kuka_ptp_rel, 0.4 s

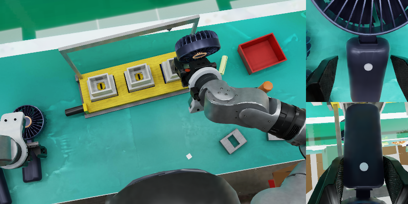R joints -44 -56 44 -27 -82 -19 57, 335 -101 134, 79 15 -59, -10 99 12, 40. L joints -34 78 -34 11 -96 75 16, 201 299 18, 2 1 -100, -2 -100 -1, 65. Camera 98 16 731, 24 -4 -97, -17 -99 0

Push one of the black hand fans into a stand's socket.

R: PTP_REL {A1 -10.17, A2 6.51, A3 3.19, A4 8.26, A5 6.86, A6 -7.21, A7 7.80}
R: GRIP(0.0)
L: GRIP(64.4)
